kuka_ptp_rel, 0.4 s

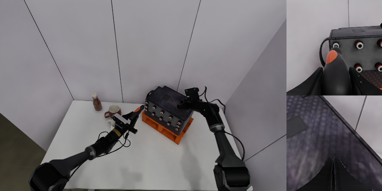R joints 5 99 -98 17 45 -24, 492 -209 265, 71 30 -64, 39 -92 -1, 0. L joints -30 86 -45 5 -37 -1, 392 66 236, 83 -56 -1, -56 -83 -6, 32. Camera -66 8 901, 68 2 -74, 6 -100 3

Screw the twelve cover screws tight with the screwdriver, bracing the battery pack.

R: PTP_REL {A1 -0.19, A2 0.08, A3 -0.11, A4 0.54, A5 0.21, A6 -0.74}
L: PTP_REL {A1 -0.68, A2 0.18, A3 0.18, A4 -2.60, A5 -1.04, A6 50.73}
L: GRIP(0.0)
